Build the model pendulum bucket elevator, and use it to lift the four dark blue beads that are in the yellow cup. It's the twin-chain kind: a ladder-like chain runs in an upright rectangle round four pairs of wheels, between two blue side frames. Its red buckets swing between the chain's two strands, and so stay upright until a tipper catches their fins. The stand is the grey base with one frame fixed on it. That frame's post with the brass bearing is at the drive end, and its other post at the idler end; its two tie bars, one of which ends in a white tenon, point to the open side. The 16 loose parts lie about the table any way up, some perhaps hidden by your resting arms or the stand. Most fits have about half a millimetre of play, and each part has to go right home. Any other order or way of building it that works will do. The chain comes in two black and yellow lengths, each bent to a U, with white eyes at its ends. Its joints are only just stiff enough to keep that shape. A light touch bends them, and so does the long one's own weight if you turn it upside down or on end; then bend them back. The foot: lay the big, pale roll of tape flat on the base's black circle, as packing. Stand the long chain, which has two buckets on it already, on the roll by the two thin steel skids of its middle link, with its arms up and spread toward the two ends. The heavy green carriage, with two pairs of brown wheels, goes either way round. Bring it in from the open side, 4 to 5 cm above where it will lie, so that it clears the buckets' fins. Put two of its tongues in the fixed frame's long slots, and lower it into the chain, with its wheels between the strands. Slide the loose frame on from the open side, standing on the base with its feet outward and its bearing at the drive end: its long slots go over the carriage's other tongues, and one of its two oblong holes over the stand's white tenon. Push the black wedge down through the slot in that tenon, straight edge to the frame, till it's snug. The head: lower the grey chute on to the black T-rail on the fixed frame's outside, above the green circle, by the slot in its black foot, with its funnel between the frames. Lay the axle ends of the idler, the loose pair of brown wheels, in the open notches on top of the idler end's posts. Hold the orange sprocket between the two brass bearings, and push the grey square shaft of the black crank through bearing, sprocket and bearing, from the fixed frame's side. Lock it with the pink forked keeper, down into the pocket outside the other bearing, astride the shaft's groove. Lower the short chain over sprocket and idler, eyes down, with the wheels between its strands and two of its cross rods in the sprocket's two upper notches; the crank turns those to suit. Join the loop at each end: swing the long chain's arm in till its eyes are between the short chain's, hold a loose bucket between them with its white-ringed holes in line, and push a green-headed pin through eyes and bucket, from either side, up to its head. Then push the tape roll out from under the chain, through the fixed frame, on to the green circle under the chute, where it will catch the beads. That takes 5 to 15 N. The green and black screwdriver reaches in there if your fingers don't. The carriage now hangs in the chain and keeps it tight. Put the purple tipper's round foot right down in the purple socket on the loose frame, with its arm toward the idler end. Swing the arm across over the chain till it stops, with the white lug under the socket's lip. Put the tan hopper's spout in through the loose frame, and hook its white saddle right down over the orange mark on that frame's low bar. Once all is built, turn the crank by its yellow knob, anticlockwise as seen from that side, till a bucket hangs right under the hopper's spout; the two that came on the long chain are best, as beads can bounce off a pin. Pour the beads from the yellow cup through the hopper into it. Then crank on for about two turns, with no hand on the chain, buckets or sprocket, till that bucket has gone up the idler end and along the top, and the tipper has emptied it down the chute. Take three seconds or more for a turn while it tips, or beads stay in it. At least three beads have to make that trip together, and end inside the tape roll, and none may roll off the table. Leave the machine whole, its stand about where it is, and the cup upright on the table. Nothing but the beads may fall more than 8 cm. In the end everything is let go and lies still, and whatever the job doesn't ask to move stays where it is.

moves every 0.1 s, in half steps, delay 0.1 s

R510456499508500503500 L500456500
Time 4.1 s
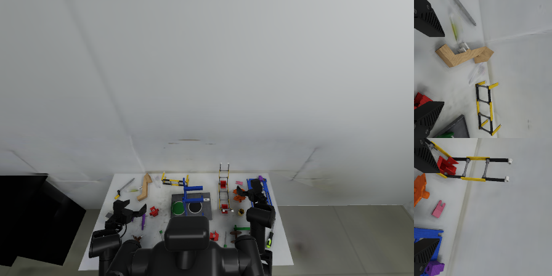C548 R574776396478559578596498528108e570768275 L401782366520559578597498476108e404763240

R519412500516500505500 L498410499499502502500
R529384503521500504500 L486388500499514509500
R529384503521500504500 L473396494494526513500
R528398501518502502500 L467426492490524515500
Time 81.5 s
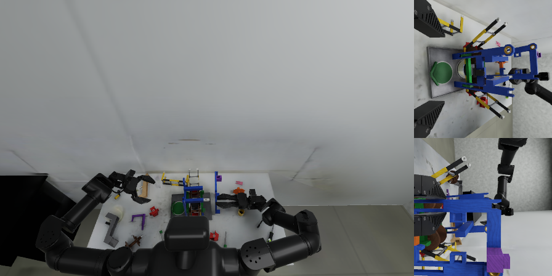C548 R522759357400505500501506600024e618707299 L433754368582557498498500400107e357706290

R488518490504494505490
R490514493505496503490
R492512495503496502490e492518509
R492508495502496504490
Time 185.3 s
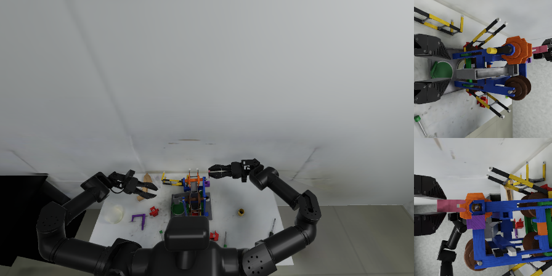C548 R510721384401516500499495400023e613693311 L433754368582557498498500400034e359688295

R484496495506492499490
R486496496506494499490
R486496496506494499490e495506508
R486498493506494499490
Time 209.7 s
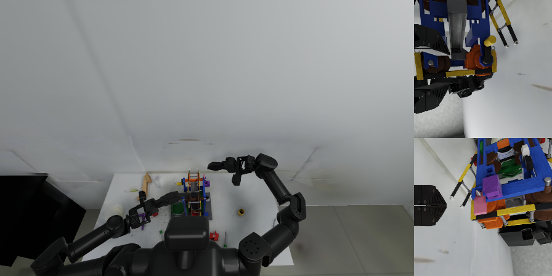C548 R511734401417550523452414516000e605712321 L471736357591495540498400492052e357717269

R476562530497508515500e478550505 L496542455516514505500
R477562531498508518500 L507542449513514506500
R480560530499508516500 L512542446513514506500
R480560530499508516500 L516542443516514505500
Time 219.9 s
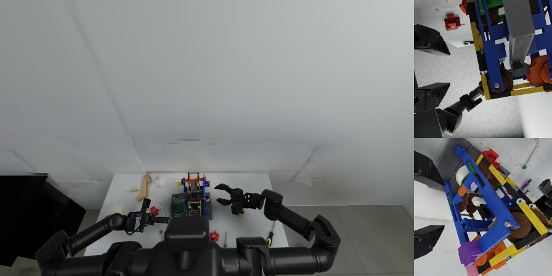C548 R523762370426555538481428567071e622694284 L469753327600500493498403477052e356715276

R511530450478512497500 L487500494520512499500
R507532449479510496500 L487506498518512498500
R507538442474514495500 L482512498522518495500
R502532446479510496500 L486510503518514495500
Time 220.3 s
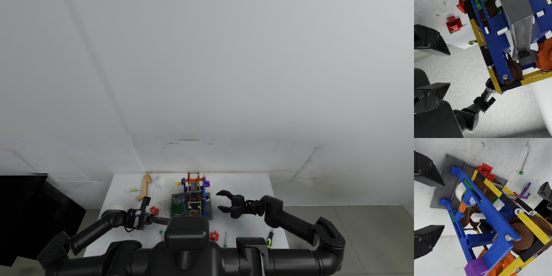C548 R525768361431563536486440579071e622688280 L466754325598500482494407463052e357720276

R502532446479510496500 L487512508518514495500
R504540440473514497500 L482522505522520495500
R502534446478512497500 L485516509518514495500
R503532445479512496500 L486516510518514495500
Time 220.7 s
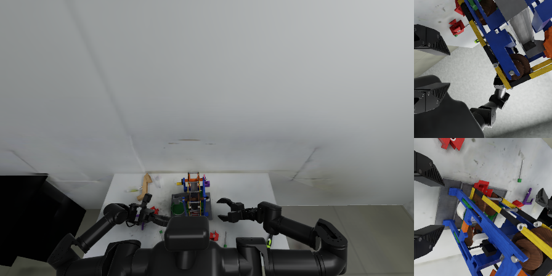C548 R526775350435570531492454588071e622684278 L463757325596500471485414451052e361731278

R505538438474514495500 L481526507520520494500
R502532446478512497500 L486518507516516494500
R502532446478512497500 L486518510516514494500
R503538437474514495500 L481524507520518494500
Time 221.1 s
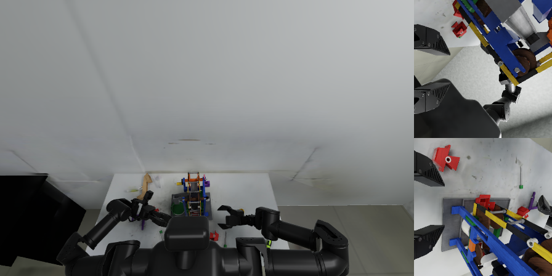C548 R527781341440576526500467595071e621682277 L459762326591501460476421443052e365737282

R502530446479510496500 L487520506518514495500
R502530446479510498500 L486520507518516495500
R504538440476514496500 L481526507520520494500
R502532446479512496500 L486520507518514495500
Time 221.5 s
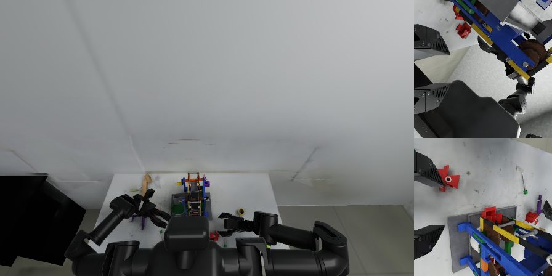C548 R528788331444581519508482598071e621682277 L456766327586504449465431436052e369741287

R497528446478512497500 L484520506518514495500
R503536437473514497500 L480526506520520494500e511502534
R500530445478510497500 L487522506515516495500e507496533
R497514472489504498500 L481526507518518498500
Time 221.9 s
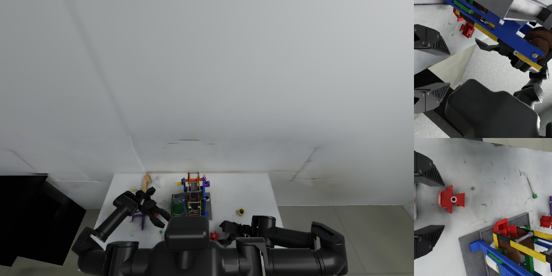C548 R529795320448585511517497599071e622685278 L453771328579508440455442432052e372743292

R497504491 L477532506525522495500
R498500496 L477534509527524492500
L471536507526526493500e500448572
L468538508527526496500
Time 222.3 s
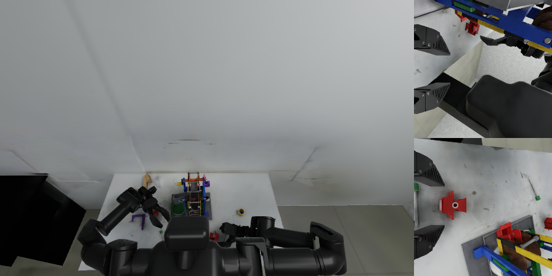C548 R529796318449585510518500598071e622686279 L449777329570516430441458431052e374740301

L467540510528526497500
L470538509528526497500
L468538508528526497500
L470536509527526496500
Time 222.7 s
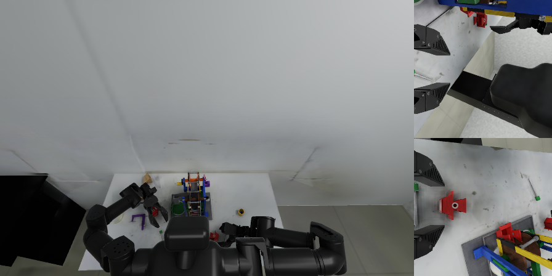C548 R529796318449585509518500598071e622686279 L444784331558528423427475436052e377732314

L471538507527526496500
L471536507524524497500
L474528507521520497500
L478524505517518499500
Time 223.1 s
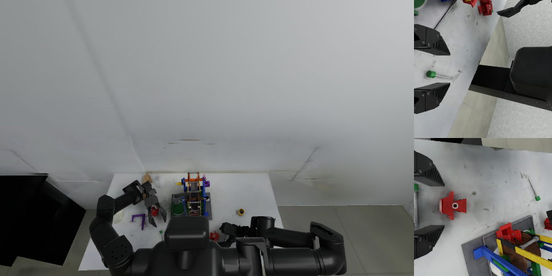C548 R529796318449585509518500598071e622686279 L439791332546540421416489446052e383728323

L486514503510510499500
L490510501507508500500
L487512501508508498500
L489512502508508498500e515490517
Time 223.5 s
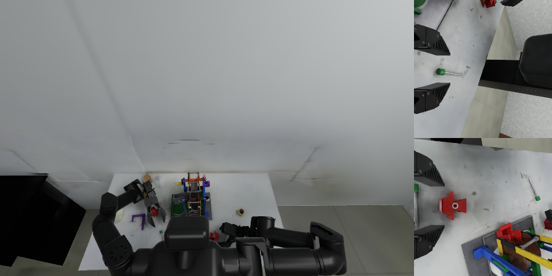C548 R529796318449585509518500598071e622686279 L437794333540546421412495452052e385728326

Re498492506 L489512502508508498500e515488517
Re498492506 L488512504509508501500
L491512503507508500500
L493508503506506499500
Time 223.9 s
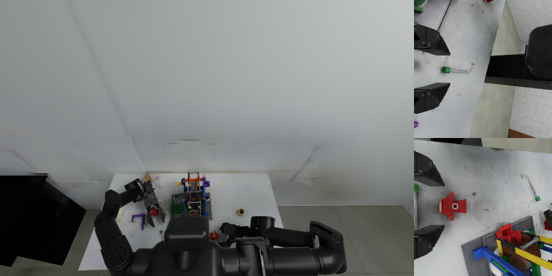C548 R528796318449585509517500598071e622685280 L435796334537550422410499457052e387726328

L496504499
L497502498e504494505
L497502498e504492505
L496502499
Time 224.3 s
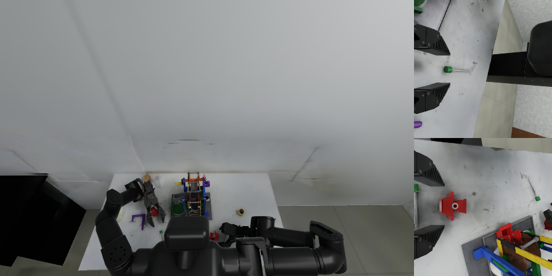C548 R529796318449585509518500598071e622685280 L435796334536551422409500458052e388726329

hold
hold
hold
hold
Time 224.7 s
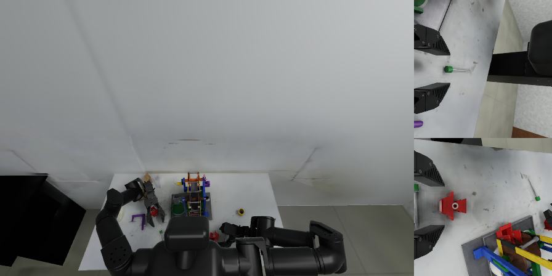C548 R529796318449585509518500598071e622685280 L434796334536552422409500459052e389726330

R492516502 L507510486500502500475
R483528503 L514516476500502500475
R480530501 L513516473500502500481
R487516501 L507510483500502500493
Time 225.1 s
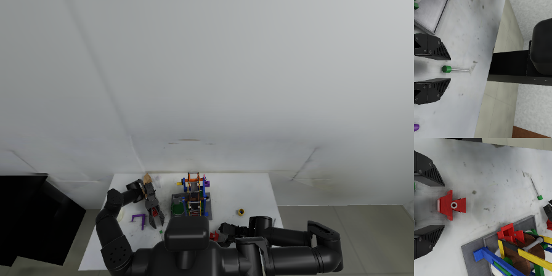C548 R527799318449585510518500598071e622690281 L436799331535552422409500459032e389726330

R490514501 L506508487e506490509
R492516502 L507510486e508488510
R490516501 L504508486
R491514499 L503506488
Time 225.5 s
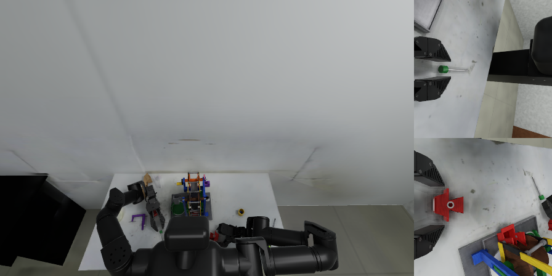C548 R525802319449585510518500598071e622696283 L437801328534552422408500460028e389725330

R492512497 L505504492
R494512498 L504506491
R494512498 L504506491
R494510498 L503504492e506492509
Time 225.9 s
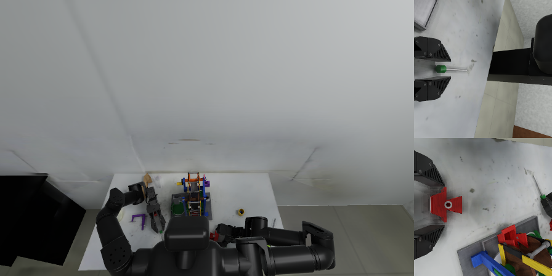C548 R523804319449585510518500598071e622699284 L438802326534552422408500460028e389725330

R497506498 L503502495e506492509
hold
hold
hold
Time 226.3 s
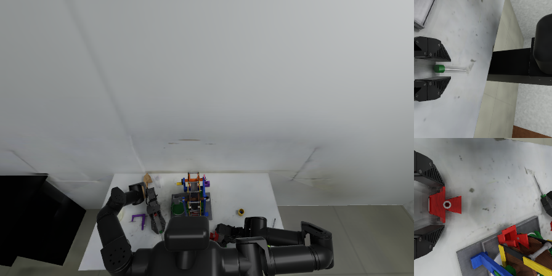C548 R523805319449585510518500598071e622701284 L438802325534552422408500460028e390724331

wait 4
R500500500500498500460 L500500500500500500472
R500500500500498500460 L500500500500500500472
R500500500499500502460 L500500500500500500480
R500498500500500500460 L500500500500500500486
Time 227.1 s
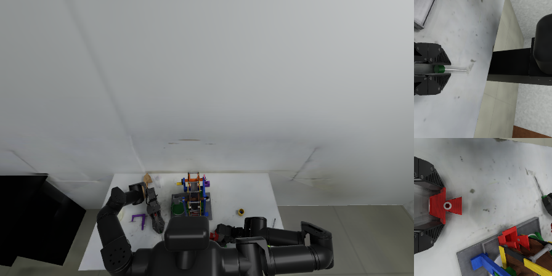C548 R523805319448585509517500599060e622701284 L438802325534552422408500460015e390724331

R501500498500500500460 L500500500500500500486
R498500499500500500460 L500500500500500500486
R500500500
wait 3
R500474500 L500476500
R500448500 L500450500
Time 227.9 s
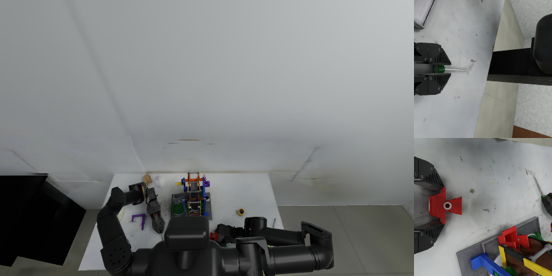C548 R523805319448585509517500598060e622700284 L438802325534552421408500460015e389723331

R494430506498502506490 L501436506507496497490
R488428507493506510490 L504436505512496493490
R483440511487514516490 L508450505522492485490
R476450511483518522490 L514466507529490481490
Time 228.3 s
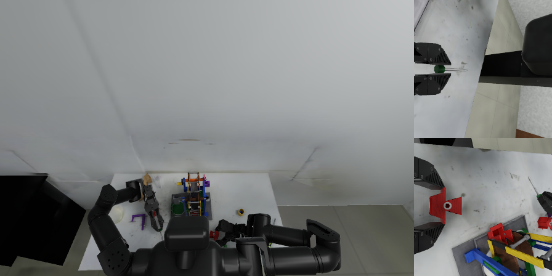C548 R521792318444583506521507597060e622691282 L439791325538555426409505458015e382713328

R478462512479520525490 L513472509530490479490
R481468511477520523490 L517472511530490479490
R479470510477522523490 L517474511530488479490
R480470508479522525490 L518474509530488479490
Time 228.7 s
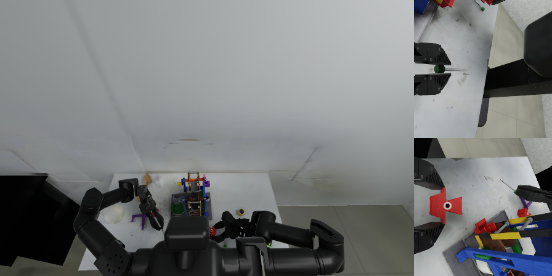C548 R516784320431572503532527591060e622687280 L442786327551564442415526455015e372707319

R480470506479520525490 L518476509532488480490
R480470506477520523490 L517476511532488480490e459504432
R478470505477520523490 L517474511533490479490
R478470505477520523490 L516476508530490479490
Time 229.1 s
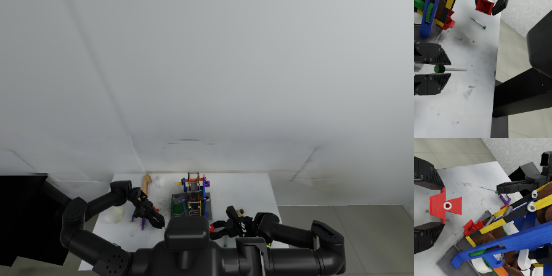C548 R511777321419559504538547580060e622686279 L445783329564567462424548457015e364706307

R477470502475520524490 L516474505530490479490
R476470503476520525490 L516476505530488479490
R476468503476520525490 L516478505530488479490
R474470502476520525490 L516478505529488481490
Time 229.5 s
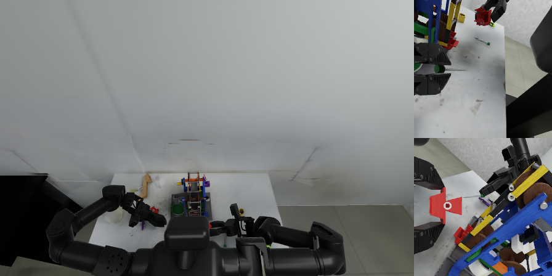C548 R506771322411545508539566564060e622687279 L448778331576563483435567464015e358706294

R474468502476520525490 L514476507529488481490
R474468500476520525490 L514474507529488481490
R474466500476520525490 L514470507529488481490
R472466499475520527490 L516468505529488481490
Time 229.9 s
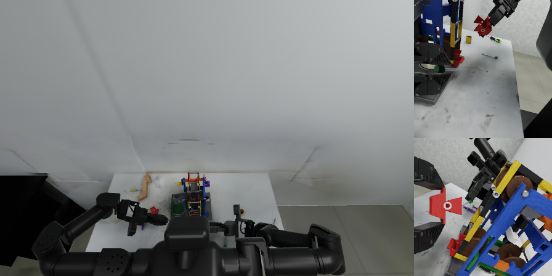C548 R502764324406531516534582547060e622689279 L451774333584554502448582476015e355706281

R472466499475520527490 L514464507529488478490
R472466499476518525490 L513462509529486478490
R471464500476518525490 L513464509526486479490
R473464501477520528490 L516462508526486479490
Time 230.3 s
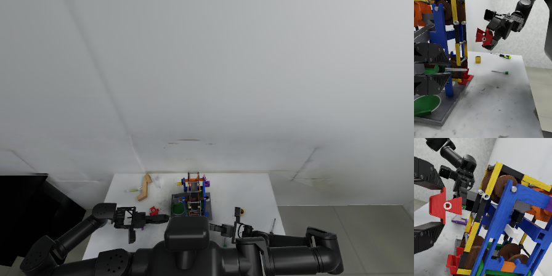C548 R497758325405517526524593527060e622693280 L454767335590538520463592490015e355706268

R472464499477520528490 L516462508529486478490
R472466499475520527490 L514462507527486477490e506490458
R472464499475520527490 L514464507526486479490e505488467
R472464499475520527490 L512468503525486480490
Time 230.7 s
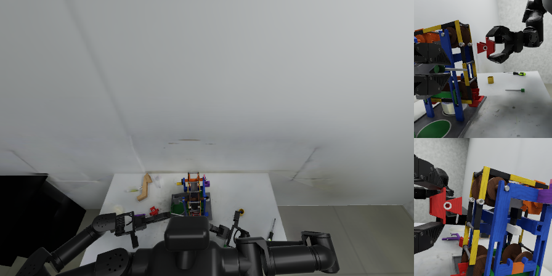C548 R493752326407506537511599512060e622700281 L457759337592520534477597506015e356706259

R482478498485510516490 L513470502523488479490
R492492495494502506490 L512476500518490483490
R498498499 L509482501513492487490
R498496499 L504490501507494493490
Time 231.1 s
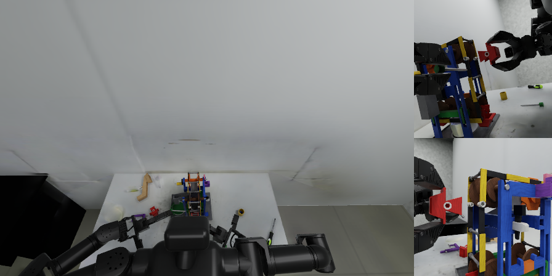C548 R490748326410500544501600501060e622706281 L459752339590499544490597523015e357706255

R498496499 L503492502506496494490
L503488502507496493490
L503488502508496491490
L505490503510496492490
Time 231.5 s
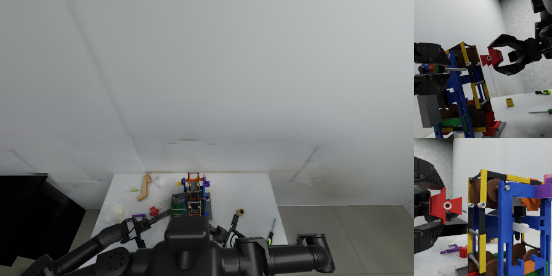C548 R489747326410500544500600501060e622706281 L460750339588492547494596528015e357707254

L505490503509494494490
L504490501507494493490
L503494499503498495490
hold
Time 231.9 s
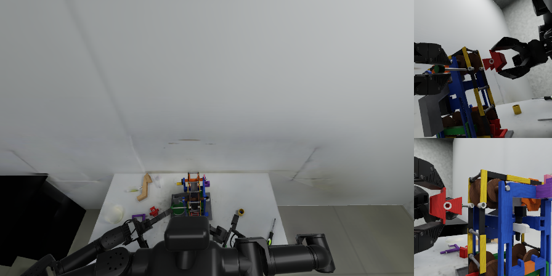C548 R489747326410500544500600501060e622706281 L461748340586485549498594534015e357708255

hold
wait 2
R499500509
R497500515
R496498517502502501490
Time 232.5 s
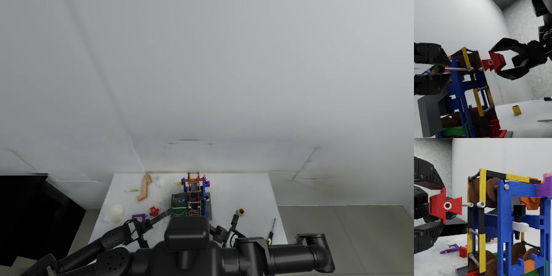C548 R489747327410500544500600500060e622706281 L461748340586484549498594534015e357708255

R499500516
R499500516503504499490
R499500516
R498500511
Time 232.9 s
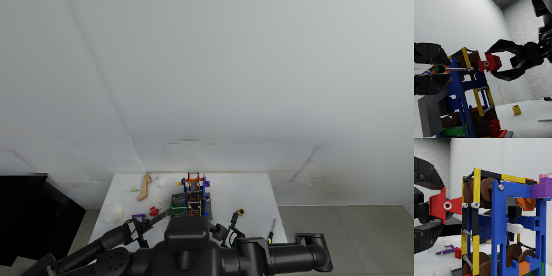C548 R489747330411500546500600501060e621708282 L461748340586484549498594534015e357708255

R500502507
hold
hold
hold
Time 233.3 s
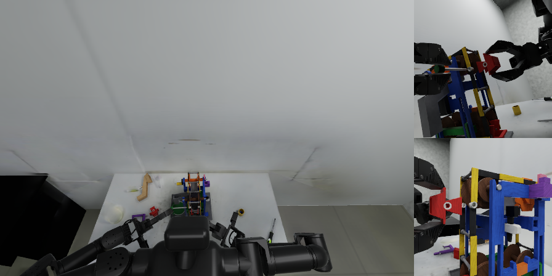C548 R489747331411500546500600501060e621709282 L461748340586484549498594534015e357708255

R499498502
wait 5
R497498508
R499498516
R498498521
R499500523
R499500523
